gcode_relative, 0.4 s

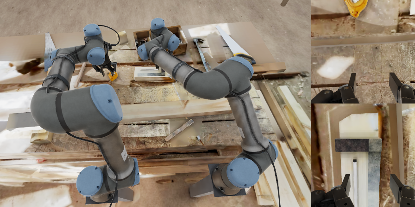R 734 1 112, 0 0 -100, -100 4 0, 60. L 604 310 179, -1 0 -100, -5 -100 0, 50. Camera -110 44 996, 51 -1 -86, -5 -100 -1

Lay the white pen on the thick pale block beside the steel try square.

T1 G91 G1 X-28.0 Y-61.3 Z27.6 A0.0 B0.0 C0.0 S60.4
T2 G91 G1 X0.0 Y0.0 Z0.0 A0.0 B0.0 C0.0 S50.4
